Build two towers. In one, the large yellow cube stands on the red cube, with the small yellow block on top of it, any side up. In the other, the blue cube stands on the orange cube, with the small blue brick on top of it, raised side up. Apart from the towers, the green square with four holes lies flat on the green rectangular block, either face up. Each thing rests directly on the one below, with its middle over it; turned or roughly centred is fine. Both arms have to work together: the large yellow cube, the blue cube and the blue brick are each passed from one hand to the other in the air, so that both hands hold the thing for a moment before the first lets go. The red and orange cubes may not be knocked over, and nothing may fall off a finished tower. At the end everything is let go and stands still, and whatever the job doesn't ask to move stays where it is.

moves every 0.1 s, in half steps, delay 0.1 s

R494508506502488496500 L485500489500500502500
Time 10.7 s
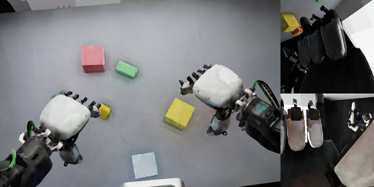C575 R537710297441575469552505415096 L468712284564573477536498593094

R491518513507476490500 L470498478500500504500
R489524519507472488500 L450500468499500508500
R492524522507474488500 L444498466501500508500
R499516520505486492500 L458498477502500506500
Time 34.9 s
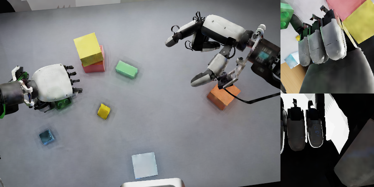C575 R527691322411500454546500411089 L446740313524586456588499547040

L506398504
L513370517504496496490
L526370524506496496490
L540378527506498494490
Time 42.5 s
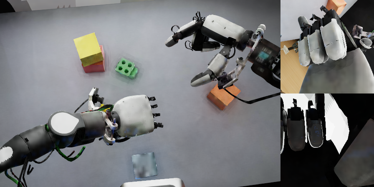C575 R527691322411500454546500411089 L496722287514589457595499530086

L502500466496514498506
L500500472496512500505
L498500474496512502500
L500498476498512500500
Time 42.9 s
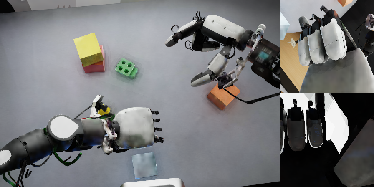C575 R527691322411500454546500411089 L496722281510588453598500520088

L501498480498508500500
L501500482498508500500
L501500484498508500500
L501500482496508500500
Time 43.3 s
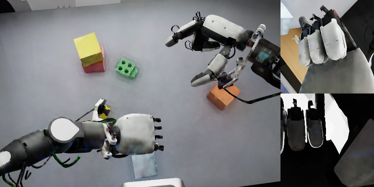C575 R527691322411500454546500411089 L496721277507587452599500514088

L501500484498508500500
L501500488
L500500494
hold
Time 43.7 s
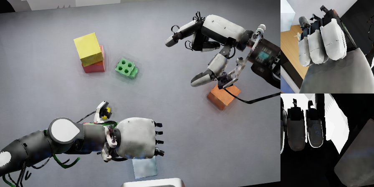C575 R527691322411500454546500411089 L497721275505587450599500510088

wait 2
R508508495511492493500
R515514489521484484500
R521516489525480482500
R522514496525482482500
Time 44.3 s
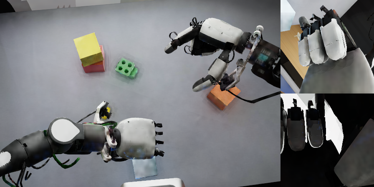C575 R527694319416510447554504416089 L497721275505587450599500510088

R524514496527482482500
R523514494527482482500
R525514494525482482500
R525514494525482482500
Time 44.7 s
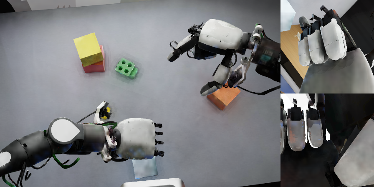C575 R531697316427531439566510426089 L497721275505587450599500510089

R525514494527482482500
R523514492527482482500
R523514492525482482500
R521514489525482482500
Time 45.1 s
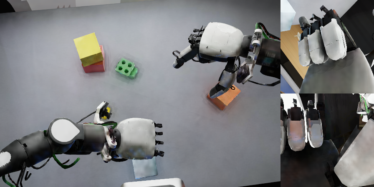C575 R536701315441552439577514438089 L497721275505587450599500510089

R519514487525480482500
R519512485525480482500
R519512487525482482500
R519514487525482482500
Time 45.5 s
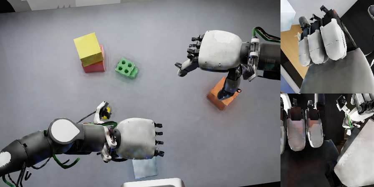C575 R540705313458571443587513452089 L497721275505587450599500510089

R519516485523480482500
R519516485523480482500
R517512487523482484500
R515510487519486487500
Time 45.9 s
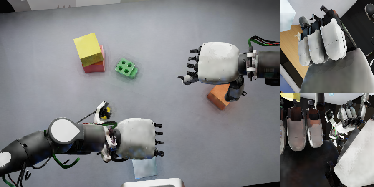C575 R543709310476584452594508467089 L497721275505587450599500510089

R511508489515490489500
R508506495509494493500
R508504495508494495500
R510506495511492493500
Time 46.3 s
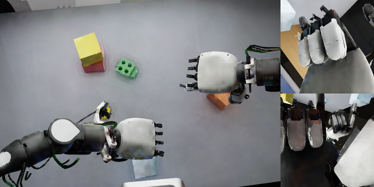C575 R545710309485590459597504475089 L497721275505587450599500510089

R513508493513492491500
R513510493513492489500
R508506495507496492500
R504502498
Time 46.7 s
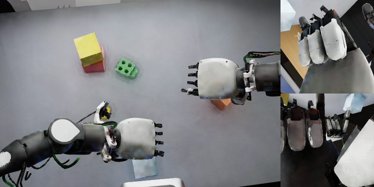C575 R547712308493594466598501481089 L497721275505587450599500510089

hold
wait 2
L506504494490498499500
L513506491480494499500
L519508491474494496500
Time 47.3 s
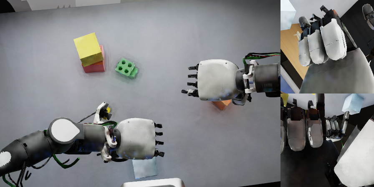C575 R547712308493594466598500481089 L497721274506584447599500511089

L521510491476496496500
L523522490478496496500
L523528488480496497500
L521530486484496499500
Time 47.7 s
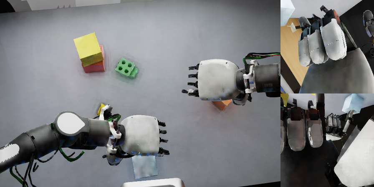C575 R547712308493594466598500481089 L500724271510575434599500515089

L515520491490498499500
L510518497
L504520502
L502520500
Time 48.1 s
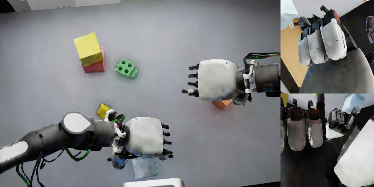C575 R547712308493594466598500481089 L503728270511571430599500516089

L502518500
L504514500
L504514500500500500485
L502516500500500500485
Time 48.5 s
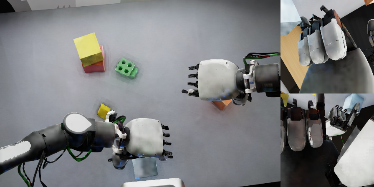C575 R547712308493594466598500481089 L503731269511571430599500516088

L502510500500500500489
L502506502500500500460
L502504502500500500461
L502504502500500500472
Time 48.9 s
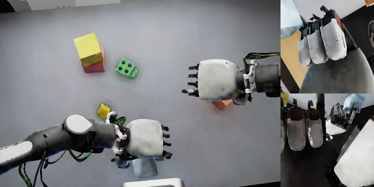C575 R547712308493594466598500481089 L503732269511571430599500516062

L502502502500500500486
L500502502500500500486
L502502502500498500486
R492498497498514500500 L502476502
R484496497494530500500 L500450500498498500490
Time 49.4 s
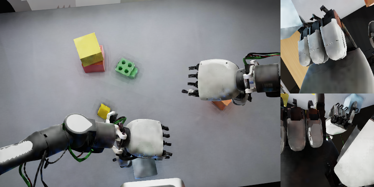C575 R547712308493594466598500479089 L503732269511571430599500516056

R478494492492536499500 L501450510493488491490
R475494492494536500500 L501462518487476485490
R474494494494536502500 L492478525483470487490
R476494494494536504500 L488484533483470489490
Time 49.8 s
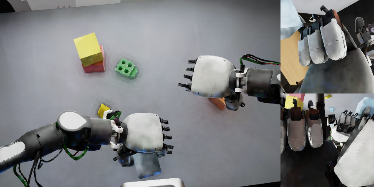C575 R544712307484592463589497455089 L504724271523564427596495526056

R476494494496536504500 L489484543483470489490
R477494492496536506500 L489484545483470487490
R477494490493536508500 L489484547483472487490
R479494490493536508500 L489484547483472487490
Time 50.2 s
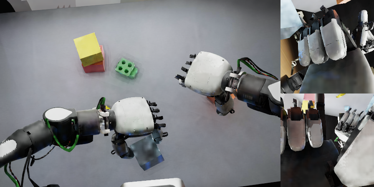C575 R540710306472589465575498434089 L503720278543552426589491545056

R478494492495536508500 L490484551483470487490
R477494492495536508500 L490484551483470487490
R475496492495536510500 L490484551483472487490
R475496492497534512500 L490484551483472487490
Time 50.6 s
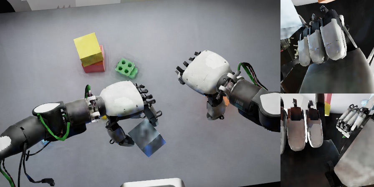C575 R537709306458585470555497416089 L502716287562537431577489563056

R475496492497534512500 L490484551483472487490
R475496490497534512500 L492484552483472487490
R473496490497534514500 L492484552483470487490
R473496488497532514500 L494484550481470487490
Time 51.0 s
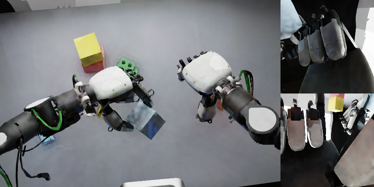C575 R533708305444580480532499405089 L501712296578522441562491578056

R473496490499532514500 L495486546481472487490
R473496490499532516500 L495486546483472487490
R473498488501532518500 L497484544483474487490
R473498488501528516500 L497486540483476487490
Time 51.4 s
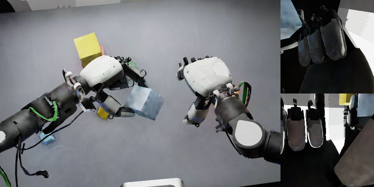C575 R529707304432573495508500400089 L499708306590507456544496590056

R481500491501516510500 L498490528489484491490
R477498490501518512500 L501496512496492496490
R477496492501526516500 L502500504
R475496490503528518500
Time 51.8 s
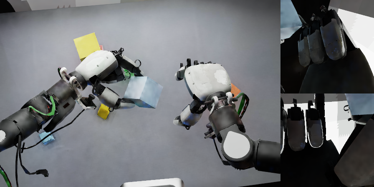C575 R526706304425566508491501400089 L498707310594501465535500594056

R475498488503522516500
R479500488503518514500
R479498490503516514500
R481498491503518514500
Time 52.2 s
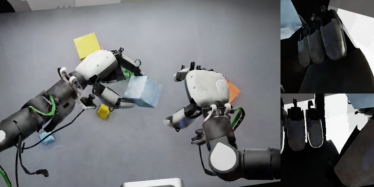C575 R522706303420556522474501403089 L499707310594500465535500594056

R479498490503518514500
R483500491501510508500
R488502493
R494500496
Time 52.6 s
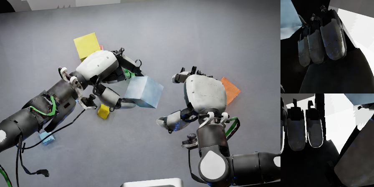C575 R520705302419550531465500406089 L499707310594500465535500594056

hold
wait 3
R480502505
R467502512
R459502513
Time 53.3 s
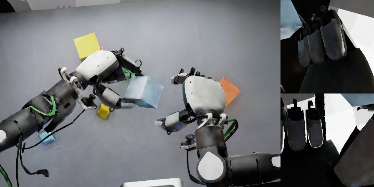C575 R518706301419550530465499406089 L499707310594500465535500594056

R471500512
R479502509
R483502509
R481502509
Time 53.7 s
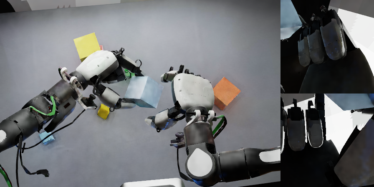C575 R513706303418549530466499406089 L499707310594500465535500594056

R483502509
R487500507
R487500507500498500484
R487500509500498500484
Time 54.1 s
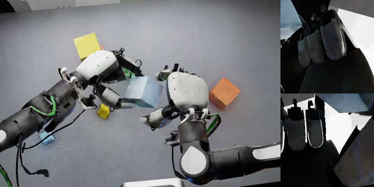C575 R510706304418549529466499406089 L499707310594500465535500594056

R491500507502500500489
R494500504502500500460
R496502502500500500461
R498500504500500500472
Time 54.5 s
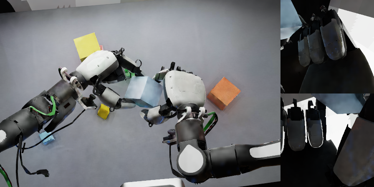C575 R509706305418549530466500406061 L499707310594500465535500594056

R496500500500500500486
R496502500500500500486
R496502500500498500486
hold
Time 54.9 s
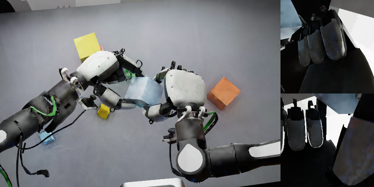C575 R509706305419549531465501406055 L499707310594500465535500594056

hold
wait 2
L500500500500500500535
L500500500500500500535
L498500500500502500527
